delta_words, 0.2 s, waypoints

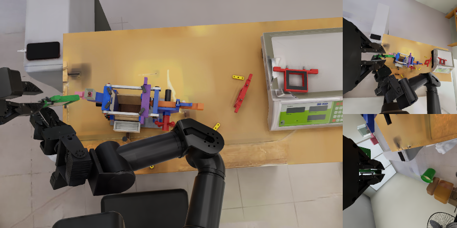R -385 839 190, -62 39 68, -71 -64 -28, 15. L -316 670 180, 30 92 24, 20 19 -96, 23. Camera 1113, 0 98 21, 100 0 0

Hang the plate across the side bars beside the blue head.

R left 1 down 1 near 1 tipaway 0 close 15 L left 1 up 1 tipaway 0 close 1
